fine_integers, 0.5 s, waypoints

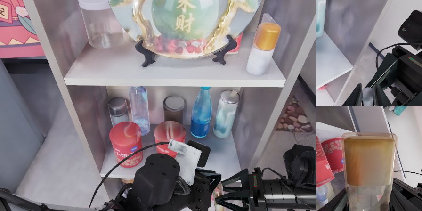R 303 -118 129, 14 93 -35, -92 25 29, 41. L 320 -93 171, 56 -76 -32, -65 -65 40, 13. Camera 53 2 625, 74 6 -67, 6 -100 -3
30344,-11797,12858,-11070,17940,11192,4101,31951,-9344,17150,20228,-5175,11540,1339

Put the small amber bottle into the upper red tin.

30348,-11810,12858,-11077,17933,11189,6176,31878,-9434,17242,20113,-5196,11504,594
